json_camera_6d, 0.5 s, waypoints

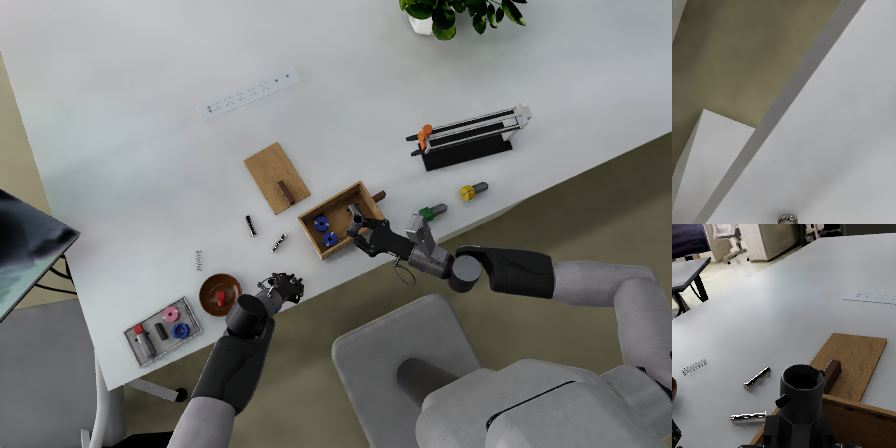R 45 11 985, -89 -37 26, 45 -79 42, 25. L -103 139 1071, 29 -21 93, -81 -57 12, 14. Camera 1120, 0 -22 -98
{"right": {"position": [0.045, 0.011, 0.985], "rotation": [-0.055, -0.488, -0.871, 0.446, -0.792, 0.416], "gripper": 0.025}, "left": {"position": [-0.103, 0.139, 1.071], "rotation": [-0.505, 0.796, 0.333, -0.814, -0.568, 0.123], "gripper": 0.014}}

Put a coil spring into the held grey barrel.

{"right": {"position": [0.045, 0.011, 0.985], "rotation": [-0.057, -0.487, -0.871, 0.447, -0.793, 0.414], "gripper": 0.012}, "left": {"position": [-0.103, 0.139, 1.071], "rotation": [-0.498, 0.800, 0.335, -0.819, -0.561, 0.123], "gripper": 0.001}}
